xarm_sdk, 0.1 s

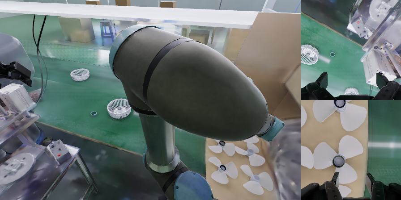R 267 -524 99, 4 -3 -100, 51 86 0, 52. L 382 286 429, 50 -1 -87, -1 100 -1, 88. Camera -135 -69 700, 77 -17 -62, -22 -97 0
right.set_servo_cartesian([266.7, -524.1, 99.1, -179.8, 3.1, 149.5])
right.set_gripper_position(502)
left.set_servo_cartesian([381.7, 286.2, 429.1, -179.1, 30.0, -179.2])
left.set_gripper_position(850)

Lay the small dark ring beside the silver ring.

right.set_servo_cartesian([234.7, -544.0, 83.2, -180.4, 0.1, 148.2])
right.set_gripper_position(525)
